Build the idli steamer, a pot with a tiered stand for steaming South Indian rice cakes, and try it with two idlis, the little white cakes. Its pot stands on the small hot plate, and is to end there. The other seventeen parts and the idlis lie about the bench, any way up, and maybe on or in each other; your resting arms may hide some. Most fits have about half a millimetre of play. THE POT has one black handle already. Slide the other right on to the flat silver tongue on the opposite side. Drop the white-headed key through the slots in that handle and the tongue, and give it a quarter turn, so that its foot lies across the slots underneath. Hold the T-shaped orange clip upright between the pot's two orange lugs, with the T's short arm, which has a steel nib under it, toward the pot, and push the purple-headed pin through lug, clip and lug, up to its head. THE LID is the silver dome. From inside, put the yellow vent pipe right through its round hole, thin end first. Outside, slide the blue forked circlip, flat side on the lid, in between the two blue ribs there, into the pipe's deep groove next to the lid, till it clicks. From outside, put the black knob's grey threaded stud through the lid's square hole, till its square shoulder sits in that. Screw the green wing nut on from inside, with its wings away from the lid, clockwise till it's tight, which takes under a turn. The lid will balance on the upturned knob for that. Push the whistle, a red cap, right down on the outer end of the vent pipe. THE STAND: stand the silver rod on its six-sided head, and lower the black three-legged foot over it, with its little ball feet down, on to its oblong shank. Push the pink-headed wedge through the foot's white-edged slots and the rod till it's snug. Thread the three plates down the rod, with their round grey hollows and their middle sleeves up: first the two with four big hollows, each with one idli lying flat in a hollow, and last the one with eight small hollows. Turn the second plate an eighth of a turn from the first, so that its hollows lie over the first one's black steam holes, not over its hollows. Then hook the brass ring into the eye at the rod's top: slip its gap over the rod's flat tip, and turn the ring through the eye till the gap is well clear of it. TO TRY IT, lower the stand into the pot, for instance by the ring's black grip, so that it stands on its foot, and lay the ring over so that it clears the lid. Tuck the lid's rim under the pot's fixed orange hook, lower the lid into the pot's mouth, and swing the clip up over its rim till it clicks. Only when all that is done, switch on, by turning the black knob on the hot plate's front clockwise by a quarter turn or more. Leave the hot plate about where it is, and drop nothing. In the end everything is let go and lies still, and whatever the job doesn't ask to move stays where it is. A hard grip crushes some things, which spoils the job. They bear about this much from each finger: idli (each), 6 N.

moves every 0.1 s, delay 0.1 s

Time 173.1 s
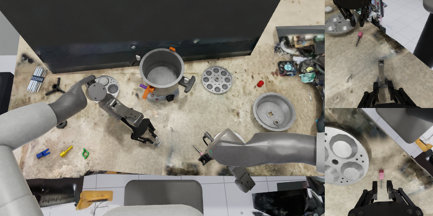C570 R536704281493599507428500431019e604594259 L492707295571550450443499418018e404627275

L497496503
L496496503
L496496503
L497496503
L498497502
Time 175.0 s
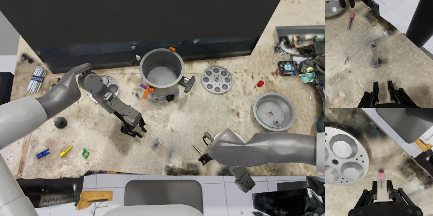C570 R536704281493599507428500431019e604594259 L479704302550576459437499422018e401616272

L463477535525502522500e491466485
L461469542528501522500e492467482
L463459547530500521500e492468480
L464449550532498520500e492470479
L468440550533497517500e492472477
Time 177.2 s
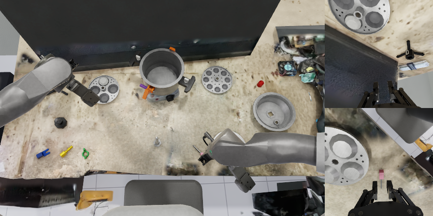C570 R536704281493599507428500431019e604594259 L411687349471586543431513428018e390602256

L448557483488500509500e496521504
L465541483491498506500e497514503
L493509496
hold
hold
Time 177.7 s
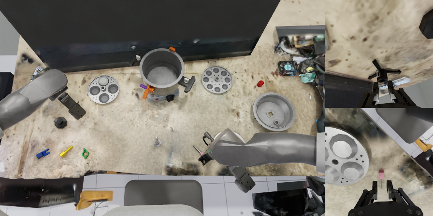C570 R536704281493599507428500431019e604594259 L399702345464587534431500428018e388608258

hold
L499502501500500500518
L499503501500500500518
L498505502500500500512
L497506503e495515499
L497506503e494517498
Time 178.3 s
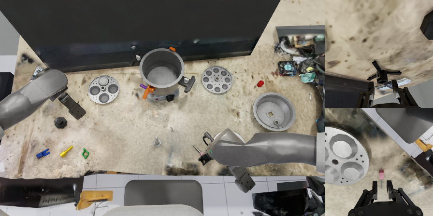C570 R536704281493599507428500431019e604594259 L398703346463586535430499429036e388609258

L498508501
L498506502
L497505502
L498504502
L499504502
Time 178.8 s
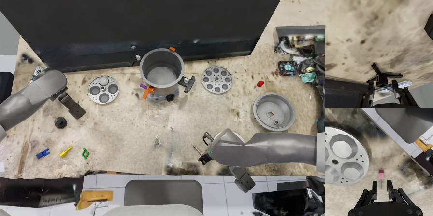C570 R536704281493599507428500431019e604594259 L397705346464587534431500428036e387614258

L499504502
L499504502e498508500
L498504502e498508499
L498505501
L498505502
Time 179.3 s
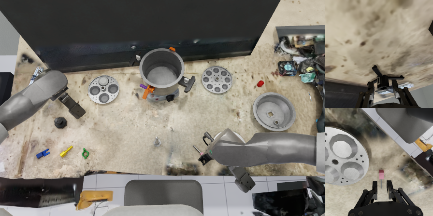C570 R536704281493599507428500431019e604594259 L396707347464587534431499428036e387615258

L498504502
L499503502
L499504502
L499504502
L499503501
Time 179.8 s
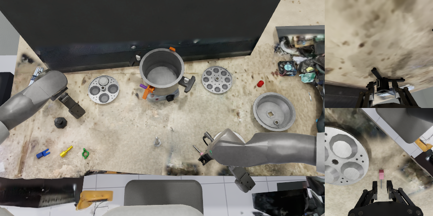C570 R536704281493599507428500431019e604594259 L395709347464587534431500428036e387616259

hold
hold
hold
L500501501500500500465
L500500501500500500465
L500500500500500500477
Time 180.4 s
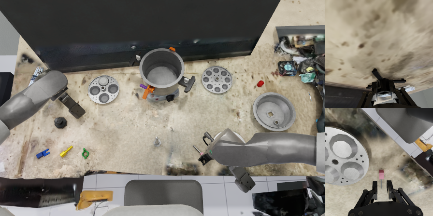C570 R536704281493599507428500431019e604594259 L395709348464587534431500428024e387616259

L500500500500500500478
L500500500500500500478
L500496500
L500491500
L500486500
L500484500
L501484500
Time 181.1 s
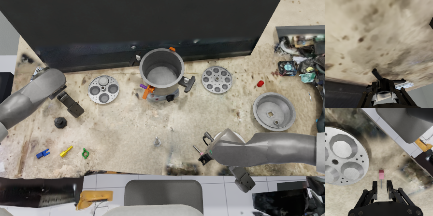C570 R536704281493599507428500431019e604594259 L395705348464587534431499428024e387615258

L501486500
L501487501
L500487500
L500492500
L500496500
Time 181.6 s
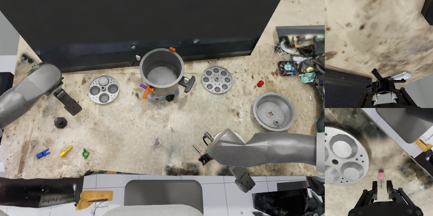C570 R536704281493599507428500431019e604594259 L395699348464587534431500428024e386613257

hold
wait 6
L500498496
L500497491
L500495488
L500494487
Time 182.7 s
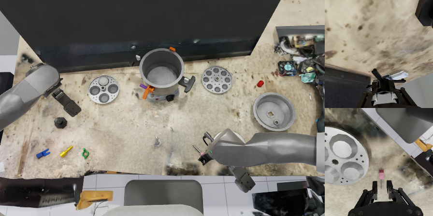C570 R536704281493599507428500431019e604594259 L395698345464587534431500428024e384613254

L500494488
L499495489
L499496489
L500497492
L500497493
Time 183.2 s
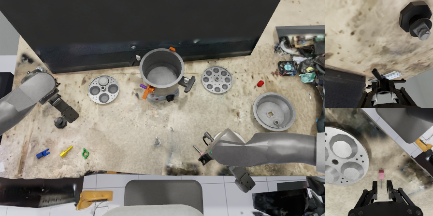C570 R536704281493599507428500431019e604594259 L396696339464587534431500428024e381613249

L499497493
L499497493
L499497493
L499497494
L500498495
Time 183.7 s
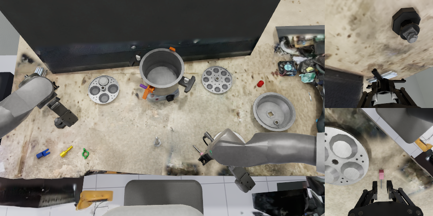C570 R536704281493599507428500431019e604594259 L395694336464587534431500428024e380613246

L500498495
L499498495
L499498496
L499499496
L499499496
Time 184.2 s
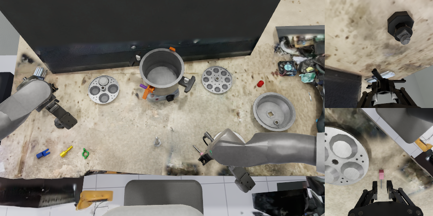C570 R536704281493599507428500431019e604594259 L396693333464587534430500428024e379613244

L499499496
L500498497
L500498496
L499499496
L499499496
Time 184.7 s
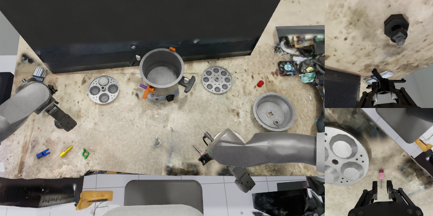C570 R536704281493599507428500431019e604594259 L396692331464587534430500428024e378613242

L499499496
L499499497
L499499499
hold
hold
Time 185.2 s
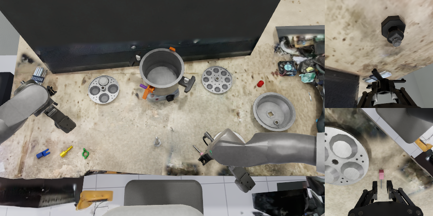C570 R536704281493599507428500431019e604594259 L395692330464587534431500428024e377613241

hold
L502499502501502500490e500500500
L508495510503506501490e500499501
L519490520506511500490e501498503
L531485529509517500490e502497505
L542479533511522500490e503496506
L554474534512526500490e504495507
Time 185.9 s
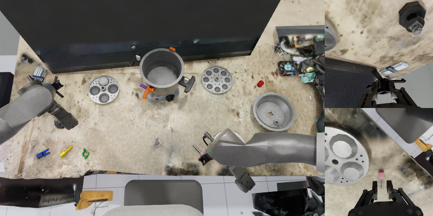C570 R536704281493599507428500431019e604594259 L407686341474581552416507447024e378612243

L566471531512530500490e505494508
L576470524511534500490e506493509
L584470514511537501490e506493509
L588472501509538502490e506492509
L590476486507539502490e507492509
